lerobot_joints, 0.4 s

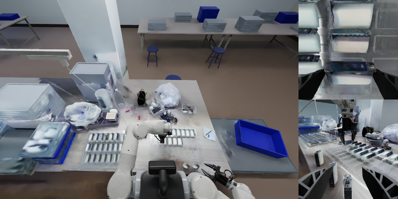R joints 17 37 -60 -80 74 -46 82, 147 -389 124, 60 78 -16, 79 -61 -3, 50. L joints 167 100 -130 -71 -84 40 -30, 409 -58 66, 0 0 -100, -100 3 0, 74. Camera -46 59 1202, 64 0 -76, 1 -100 0
{"right_j1.pos": 17.3, "right_j2.pos": 37.2, "right_j3.pos": -59.8, "right_j4.pos": -79.9, "right_j5.pos": 73.7, "right_j6.pos": -46.1, "right_j7.pos": 81.8, "right_grip.pos": 63, "left_j1.pos": 166.8, "left_j2.pos": 99.9, "left_j3.pos": -129.9, "left_j4.pos": -71.3, "left_j5.pos": -83.9, "left_j6.pos": 40.3, "left_j7.pos": -29.7, "left_grip.pos": 93}

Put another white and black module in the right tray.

{"right_j1.pos": 17.3, "right_j2.pos": 37.2, "right_j3.pos": -59.8, "right_j4.pos": -79.9, "right_j5.pos": 73.7, "right_j6.pos": -46.1, "right_j7.pos": 81.8, "right_grip.pos": 63, "left_j1.pos": 167.1, "left_j2.pos": 102.2, "left_j3.pos": -126.5, "left_j4.pos": -70.1, "left_j5.pos": -86.8, "left_j6.pos": 37.8, "left_j7.pos": -29.0, "left_grip.pos": 76}
